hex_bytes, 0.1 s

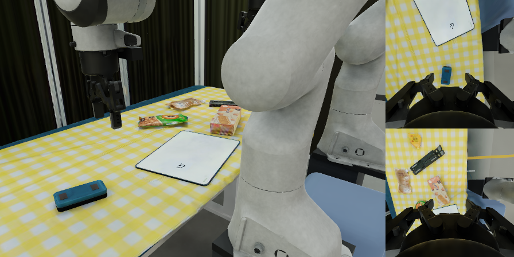R 222 95 1034, 0 100 3, 75 2 -66, 85. L -192 225 602, 2 100 -1, 64 -1 -77, 85. Camera 412, 0 38 93, 100 0 0

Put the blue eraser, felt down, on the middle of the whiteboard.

8008008008008008000007897E188B7F880082E003
